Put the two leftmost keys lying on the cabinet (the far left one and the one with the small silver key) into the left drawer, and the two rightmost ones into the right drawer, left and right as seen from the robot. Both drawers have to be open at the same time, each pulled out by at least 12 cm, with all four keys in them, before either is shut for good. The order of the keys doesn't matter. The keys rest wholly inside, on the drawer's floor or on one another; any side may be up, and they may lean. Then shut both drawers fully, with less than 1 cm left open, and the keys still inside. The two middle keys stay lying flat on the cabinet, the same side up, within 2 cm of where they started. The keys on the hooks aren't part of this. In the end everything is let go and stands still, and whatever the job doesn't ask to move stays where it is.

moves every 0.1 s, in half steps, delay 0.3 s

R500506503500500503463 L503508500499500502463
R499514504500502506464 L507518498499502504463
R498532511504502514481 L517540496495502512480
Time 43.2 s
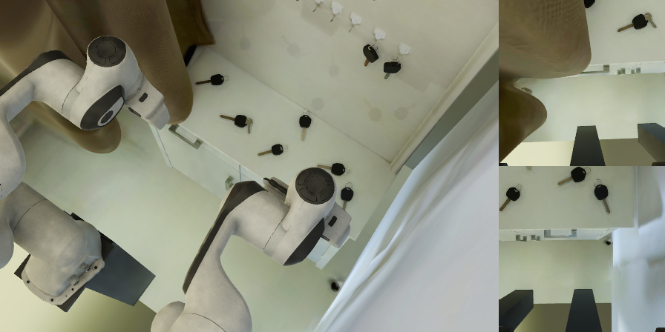C573 R521832318500600500582500442079e456747223 L427832383499600502580502440079e360747287

R498544517506502518500 L524554494494504516500
R499562523508504525506 L532576493492506522507
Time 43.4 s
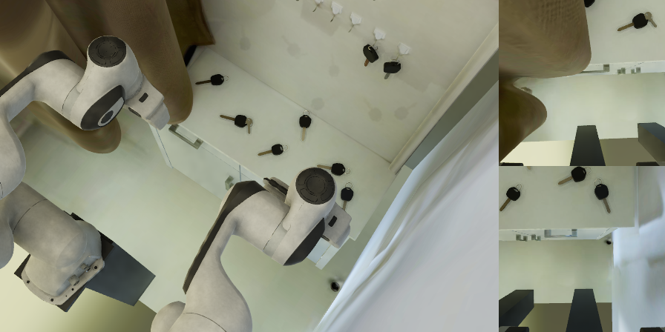C573 R521833319498600500581502442040e457746224 L427833382498600502580503440040e361746289

R498574527509506529500 L538588493492506525500
R497586531511506536500 L545606491491506529500
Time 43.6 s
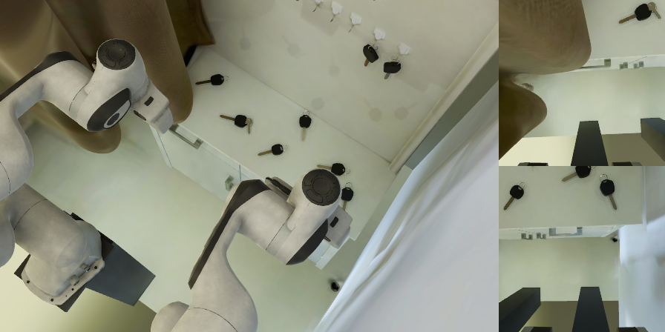C573 R521838320491600502580508441042e461744227 L429839381492600499578506438042e365744293

R497592534513506537500 L549612492491506532500
R497590537511506539500 L549612492491508532500
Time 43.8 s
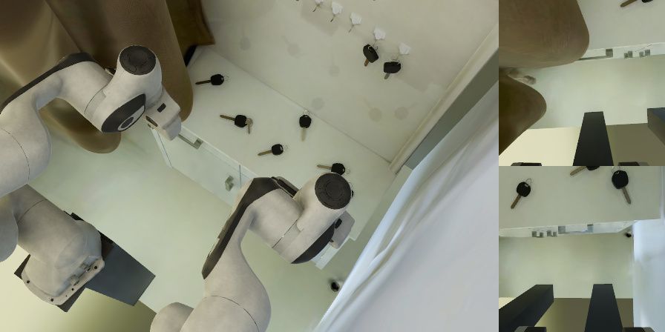C573 R520845322481598505577519440042e467742233 L432848380482598496576511436042e373742302

R499590538511506539500 L548608494491508532500
R497588537516508537500 L538600499501510530500
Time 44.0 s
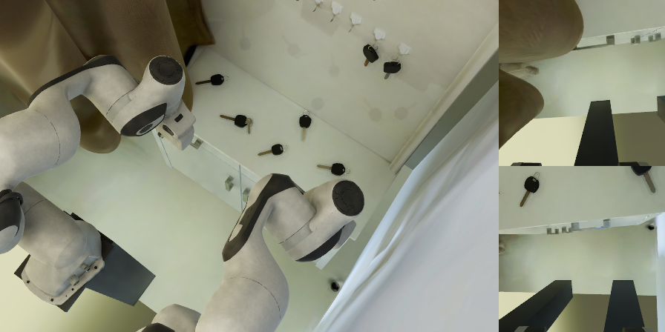C573 R520855325467594510572532439042e475741242 L437861378471595493573517434042e383741314

R500586534518510534500 L533596502511514528500
R495584527522514530500 L522584505523520522500
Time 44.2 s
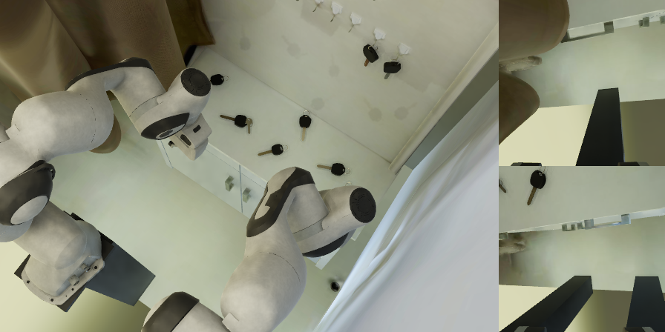C573 R519865329455588514565544438042e482741255 L441873377460591490568523431042e394743327

R493580526528516526500 L513578509530522520500
R494578519533520520500 L501568517542526515500
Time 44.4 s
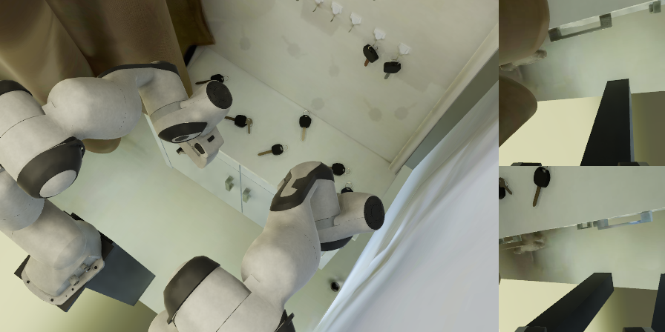C573 R519874332444580522557555439042e488744267 L444883377450586496562532428042e403748337

R494576516534524519500 L499564520549530513500
R493574515537526516500 L494560519553534512500
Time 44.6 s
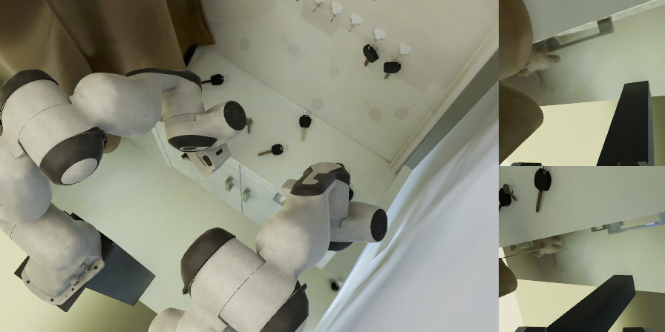C573 R518883334439572532547566442042e494748277 L446891377444582509552544427042e411752342

R491574513541528514500 L494560519555534513500
R492576512539530513500 L495560522553534512500
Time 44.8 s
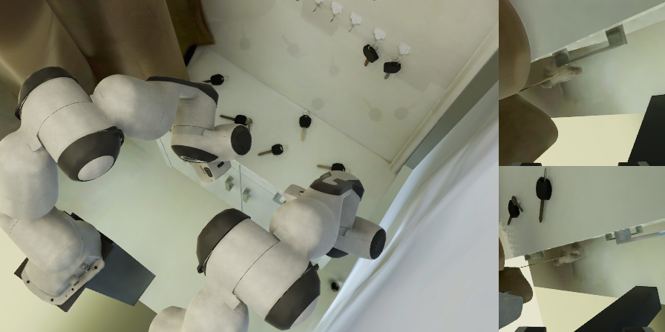C573 R517891335437563546537576446042e500753285 L445898379442576530542559431042e418757344

R491576511538528514500 L497560521553534512500
R492574512539528513500 L496560520553534512500
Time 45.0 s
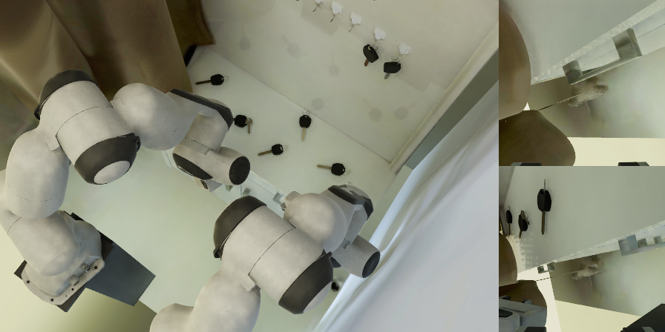C573 R516898337440552561527585455042e507760291 L444904381443565551530574440042e425762344

R492574512541528514500 L497560519553534512500
R493568508536526513500 L500556516549530510500
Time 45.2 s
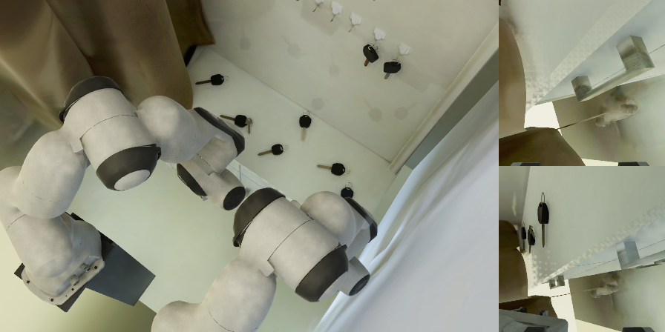C573 R515906337445539573518592465042e515769296 L443910383449550569520586452042e435770342

R495564509532524512500 L500550516545528509500
R498550511526520509500 L501538514536522507500
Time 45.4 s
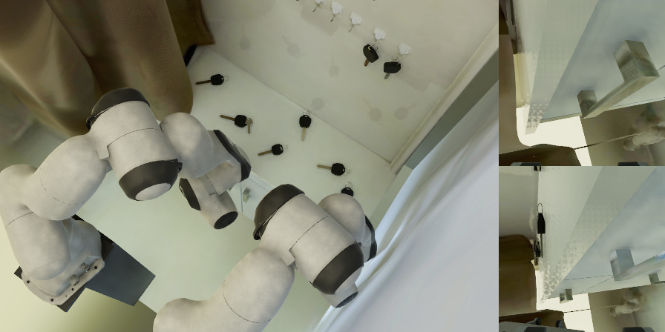C573 R514913338451525584510597477042e524781299 L443916385457533584510594468042e444781339

R497540510520516507500 L498532511529518506500
R499526504513510503500 L502520507519512503500
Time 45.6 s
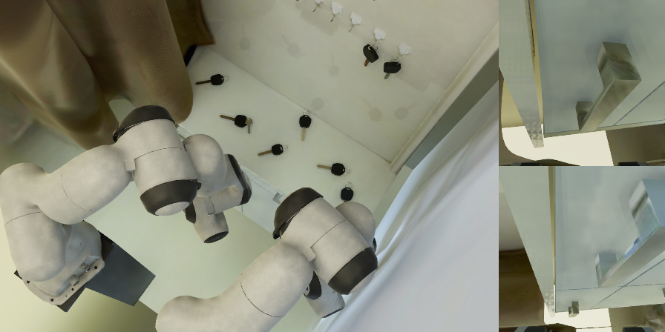C573 R513920339459513590504599488042e531794300 L443921386465516592504599484042e451792335

R500514503509506502500 L503514505511508502500
R500504503 L503504503
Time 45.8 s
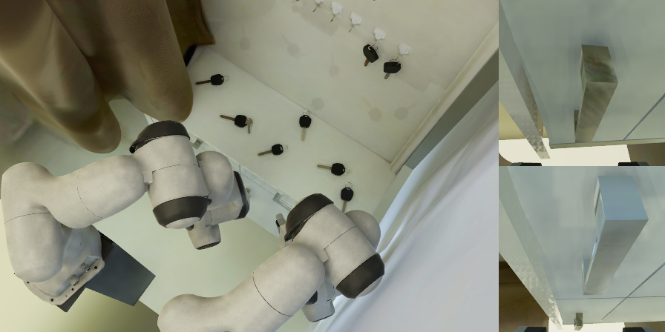C573 R512925339464504593501600496042e536802299 L442924387471505596500600495042e455801332

hold
hold
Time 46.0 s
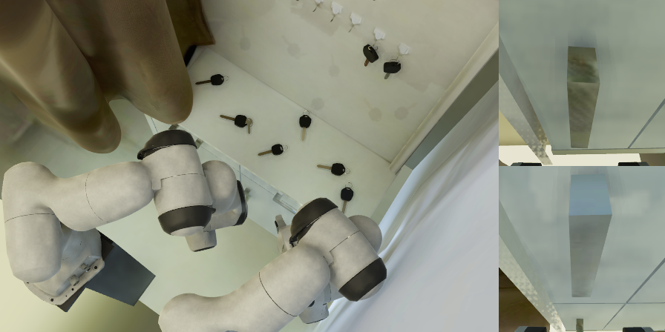C573 R512926340466501594500600499042e537806299 L442926388474501597500600499042e457805331

hold
hold
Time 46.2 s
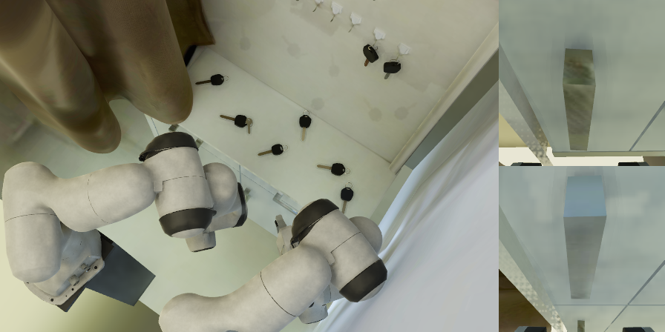C573 R512926340466500594500600500042e537807298 L442926388475500597499600500042e457806330

R504500511 L504500511
R506500521 L506500521
R513500537 L510500538
R515498547 L515500547
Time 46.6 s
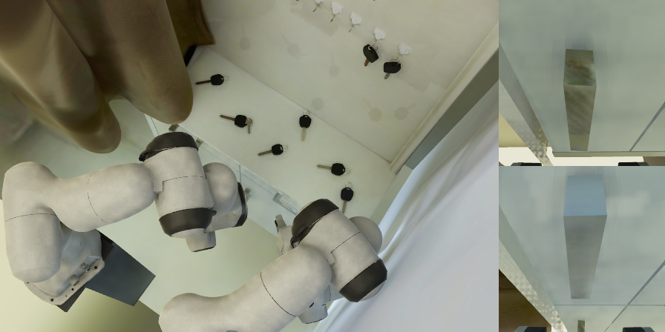C573 R512926340466500594500600500042e537807298 L443926388475500597500600500042e457806331

R515498541500500500495 L515500541500500500495
R508498531500498500495 L509500529500500500495
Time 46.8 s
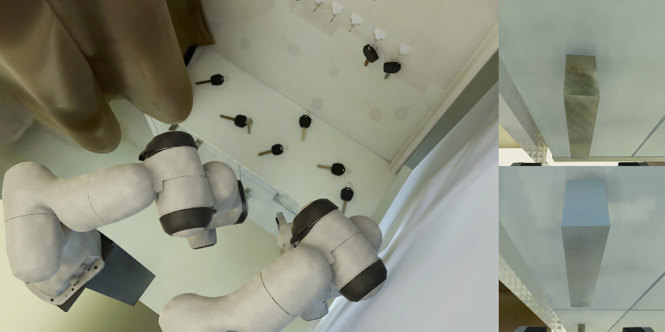C573 R514926344467500594500600500042e537807299 L444925392475500597500600500042e457806332

R504500511499500502495 L502502510500500500495
R502500504499500502495 L502502501500500500495
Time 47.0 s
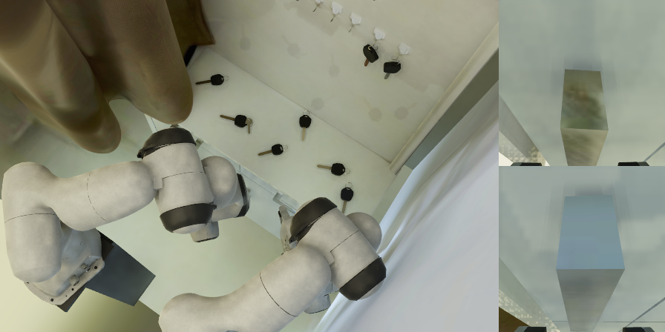C573 R515926349466500594500600500036e536806300 L445925397474500597500600500039e456806333

R500500500500500500495 L500502500500500500495
R500500500500500500495 L500502500500500500495
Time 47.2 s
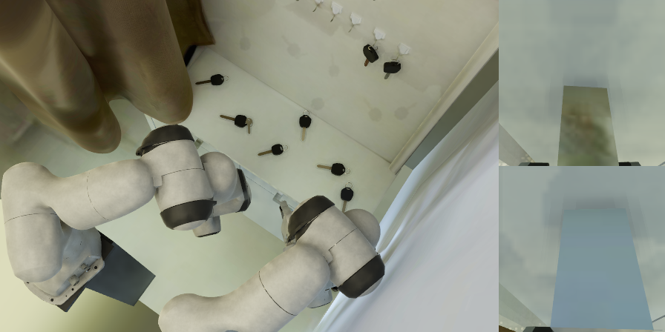C573 R516926350466500594500600500034e536806300 L446925398475500597500600500034e456806334

R500500500500500500495 L500502500500500500495
R500500500500500500495 L500502500500500500495
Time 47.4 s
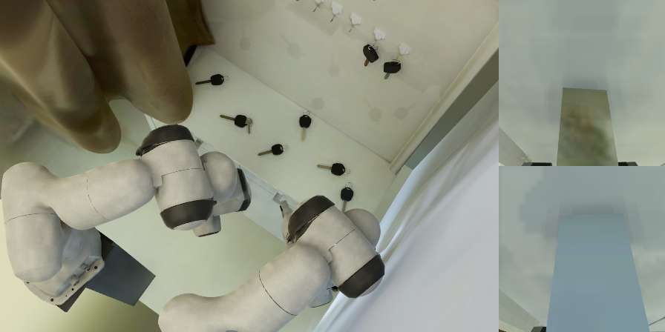C573 R516926350466500594500600500026e536806300 L446925398475500597500600500025e456806334

R500494497500500500495 L500500500500500500495
R500496497500500500495 L500498500500500500495
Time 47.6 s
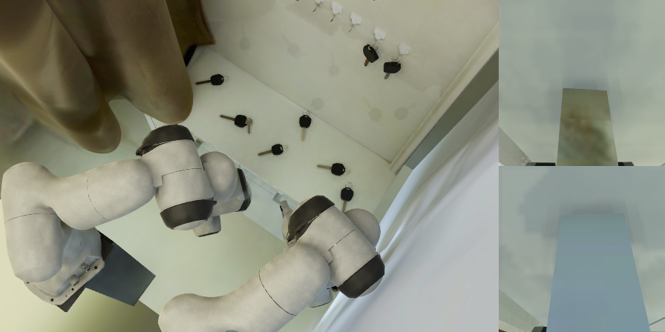C573 R516926350466500594500600500018e536806300 L446925398475500597500600500021e456806334

R501494498500500500495 L500498500500500500495
R501494498500500500495 L500498500500500500495
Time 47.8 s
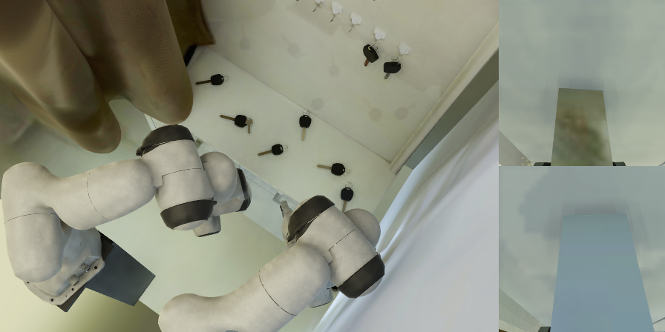C573 R516926350466500594500600500018e536806300 L446925398475500597500600500018e456806334

R501494498500500500495 L500498500500500500509
R501494498500500500509
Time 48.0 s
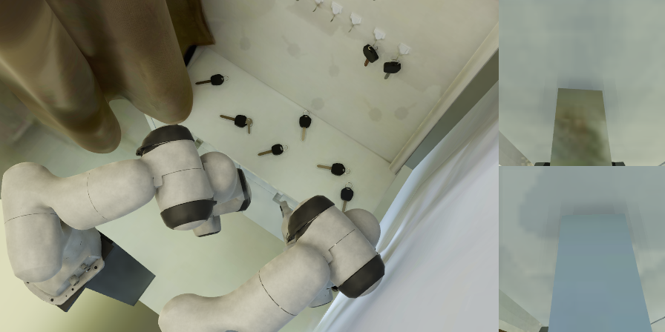C573 R516926350466500594500600500018e536806300 L446926398475500597500600500018e456806334

R497494492500500500506 L497498495500500500505
R493494486 L492498488
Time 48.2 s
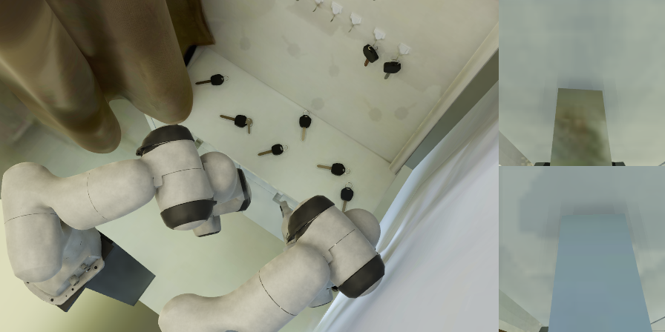C573 R516926350466500594500600500018e536806300 L446926398475500597500600500018e456806334

R482494472 L481498473
R477494462 L473498458
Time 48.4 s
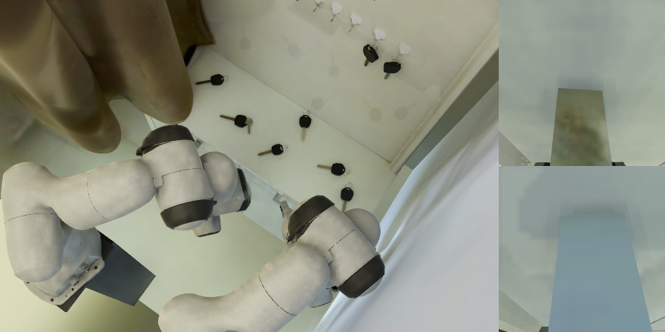C573 R516926350466501594500600499018e536806300 L446926398475500597500600500018e456806334

R466494444 L462498443
R460494436 L455498435
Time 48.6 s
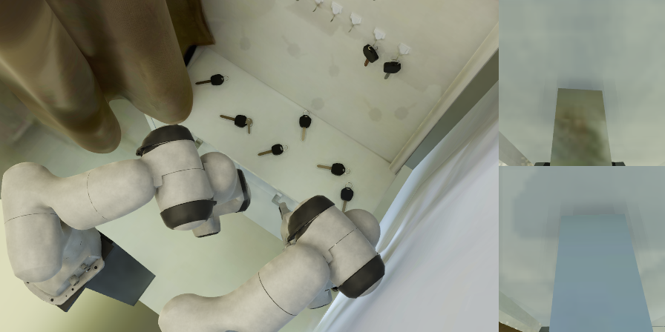C573 R514926348466501594499600499018e536806300 L444926396475500597500600500018e456806334

R456494431 L452498430
R456494431 L452498430
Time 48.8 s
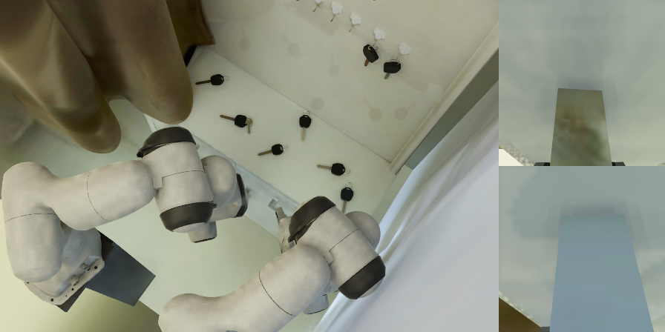C573 R511926343466501594499600499018e537806299 L441926391475500597500600500018e457806332

R458494432 L455498433
R458494432 L455498435
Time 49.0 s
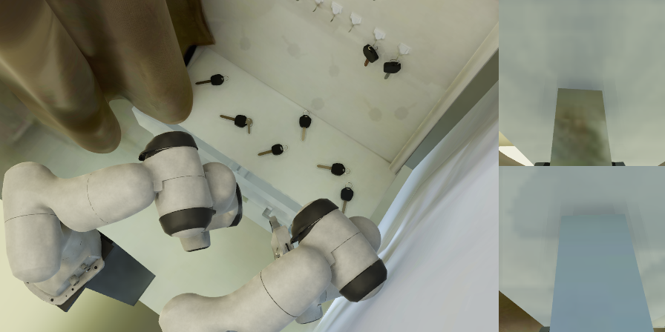C573 R506926336466501594500600499018e538807298 L436926384475500597500600499018e457806329

R464494443 L462498443
R471494454 L468498451
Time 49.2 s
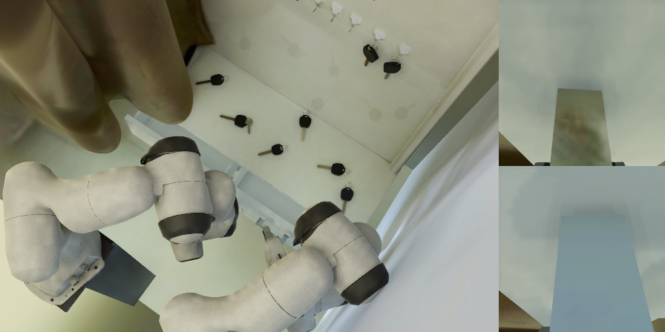C573 R501926329466501594499600499018e539809297 L431926377474501597500600499018e458806327

R484494473 L479498469
R490494481 L487498481
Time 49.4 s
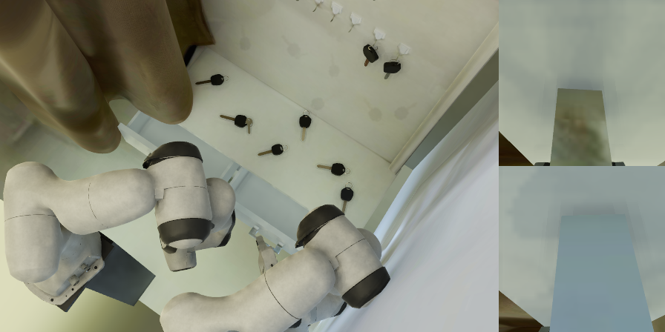C573 R497926323466501594500600499018e540811295 L427926371475500597500600499018e458807324

R496494489503502500521 L494498492500500500520
R498494493503502500521 L497498495500500500520
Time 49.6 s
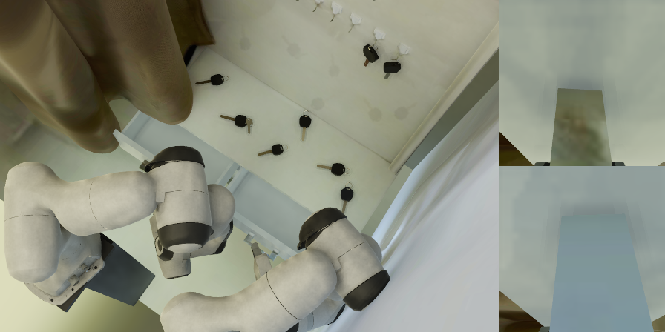C573 R495926320466501594500600499018e541812295 L425926368475500597500600499018e459807323

R501498496500500500514 L498500496500500500514
hold
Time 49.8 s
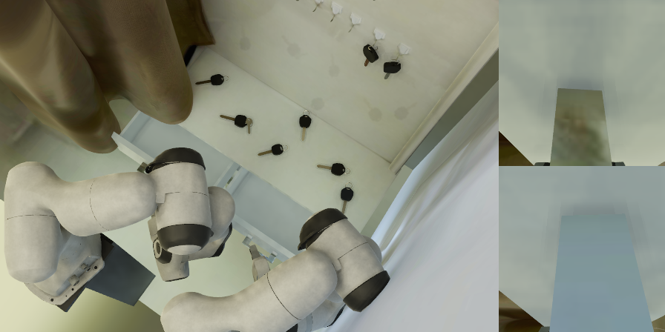C573 R495925319466500594500600500024e541812294 L424925367475500597500600500023e459807322

hold
R497504500
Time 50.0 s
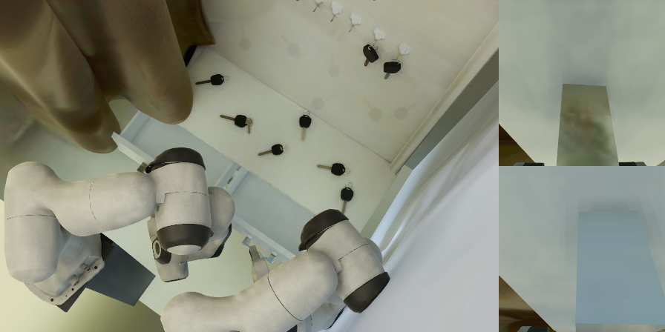C573 R495925318467500594500600500039e542812294 L424925367475500597500600500039e459807322

R497504500
hold
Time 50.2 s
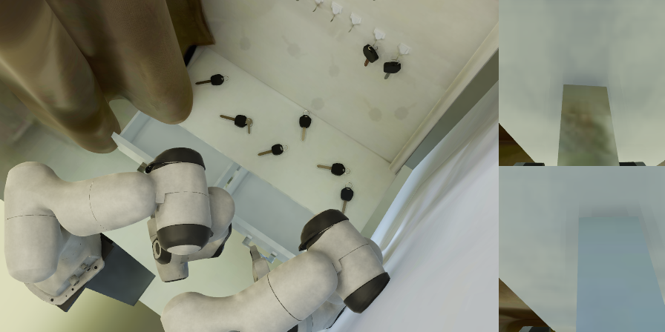C573 R495925318466500594500600500037e541812294 L424925367475500597500600500038e459807322

hold
hold
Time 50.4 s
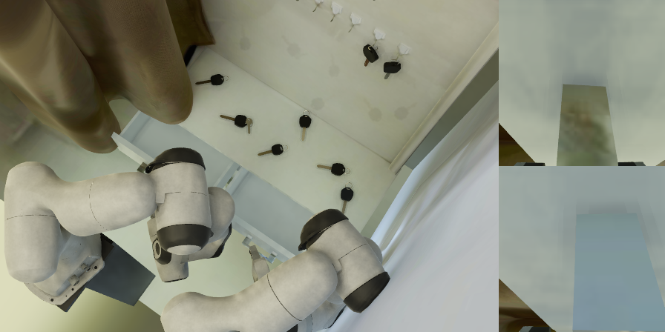C573 R495925318466500594500600500037e541812294 L424925367475500597500600500038e459807322

hold
R494500498 L495500496500498500500
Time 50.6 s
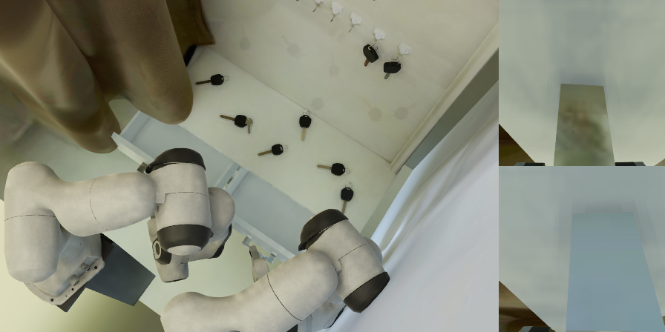C573 R495925318466500594500600500037e541812294 L424925367475500597500600500038e459807322

R490500497500496500500 L491498492
R478494492498492499500 L486490485497496500500
R471490491500488497500 L482480482496494499500
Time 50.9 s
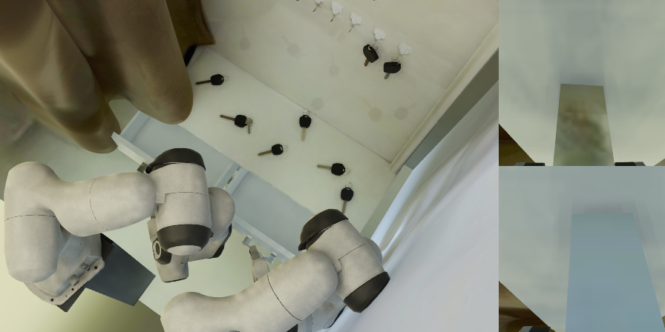C573 R494925318466500594500600500037e541812294 L424925367474500597500600500038e459808322

R471466488495486493500 L480454483487494500500
R475448486489482488500 L482434487480498499500
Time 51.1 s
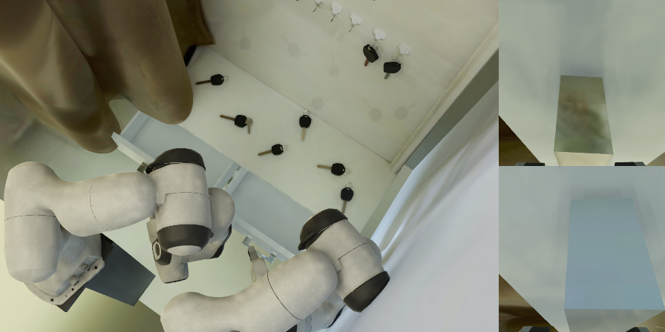C573 R492925318463501593500600499037e541812295 L423925365473501596499600499038e458807322

R492416491483480480500 L491410498470502498500
R504400495478482476500 L502398507463508497500
